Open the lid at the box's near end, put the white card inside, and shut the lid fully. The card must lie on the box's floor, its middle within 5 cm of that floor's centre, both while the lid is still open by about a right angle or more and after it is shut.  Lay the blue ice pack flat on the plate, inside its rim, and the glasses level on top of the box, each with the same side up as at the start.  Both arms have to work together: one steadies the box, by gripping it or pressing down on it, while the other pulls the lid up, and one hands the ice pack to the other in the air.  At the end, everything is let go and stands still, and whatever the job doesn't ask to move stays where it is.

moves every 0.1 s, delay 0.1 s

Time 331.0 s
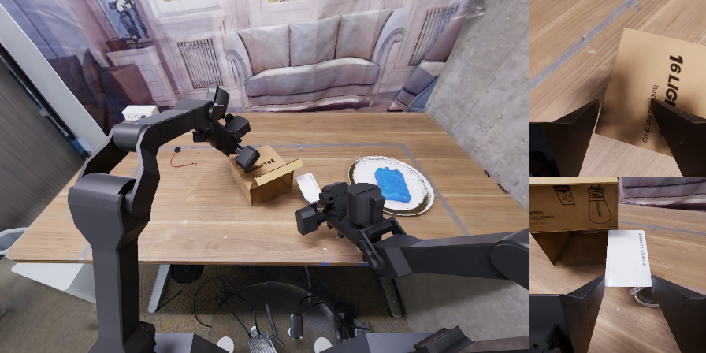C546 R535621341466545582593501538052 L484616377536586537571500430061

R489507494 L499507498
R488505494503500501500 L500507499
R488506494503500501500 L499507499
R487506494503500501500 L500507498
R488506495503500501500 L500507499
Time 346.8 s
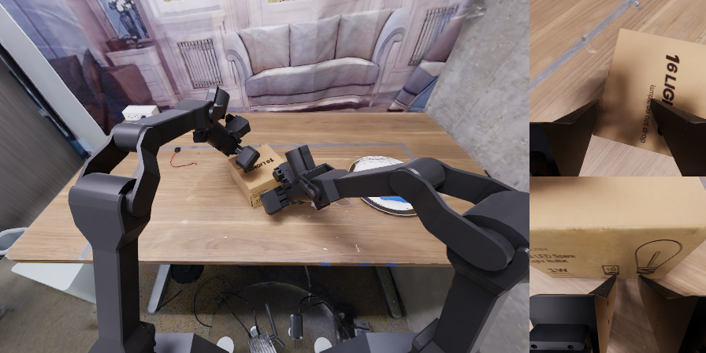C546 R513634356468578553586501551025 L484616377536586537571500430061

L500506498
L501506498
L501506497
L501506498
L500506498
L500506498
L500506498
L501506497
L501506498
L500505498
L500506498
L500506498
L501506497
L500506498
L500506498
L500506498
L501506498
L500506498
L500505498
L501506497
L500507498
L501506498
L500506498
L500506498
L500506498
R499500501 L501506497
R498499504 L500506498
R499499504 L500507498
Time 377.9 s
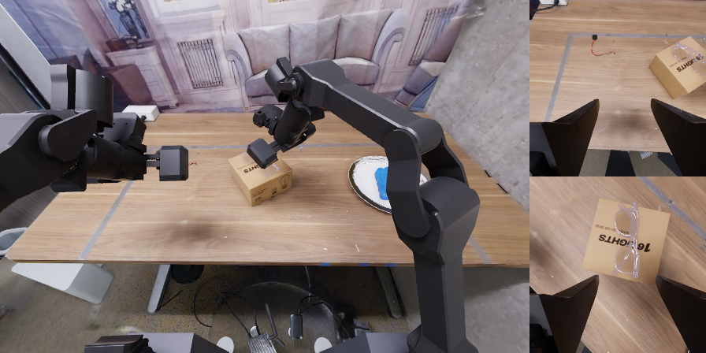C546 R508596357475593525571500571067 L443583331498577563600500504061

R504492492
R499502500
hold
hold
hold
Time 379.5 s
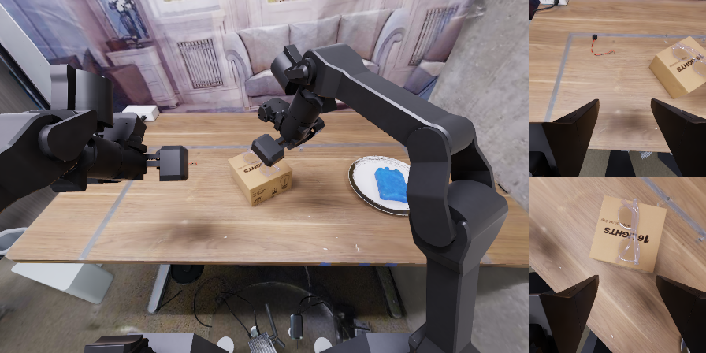C546 R510592353475594525571500571067 L443583331498577563600500504061

done
